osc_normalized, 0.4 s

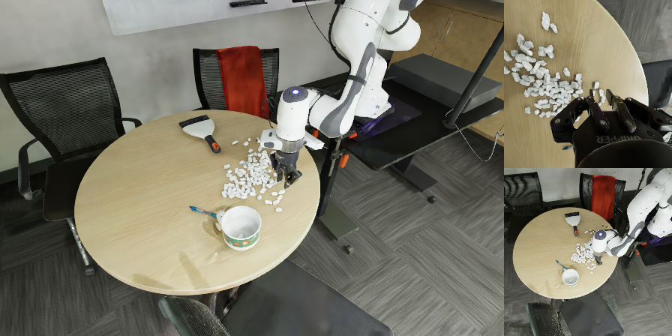R 576 194 62, 0 0 -100, -9 100 0, 35. Camera 1023 710 776, -38 -61 -69, -86 52 1

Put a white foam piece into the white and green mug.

[-0.002, 0.000, -0.130, 0.004, 0.001, 0.002, 0.20]
